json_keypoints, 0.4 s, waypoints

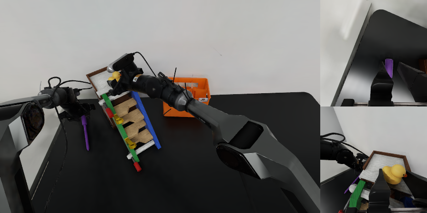R 507 214 233, 57 75 -33, 80 -60 0, 46. L 498 413 27, 29 11 -95, 35 -94 -1, 38. Camera 27 36 628, 65 3 -76, -1 -100 -4
{"right": {"points": [438.1, 123.7, 272.8, 480.0, 234.1, 233.4, 533.0, 193.9, 233.2]}, "left": {"points": [462.7, 398.8, 140.7, 507.6, 385.5, 26.5, 487.5, 439.5, 26.9]}}

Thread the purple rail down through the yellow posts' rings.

{"right": {"points": [438.4, 123.3, 273.1, 483.6, 232.5, 236.2, 532.4, 194.9, 235.9]}, "left": {"points": [464.4, 398.9, 133.8, 510.9, 385.8, 20.2, 489.7, 439.5, 20.0]}}
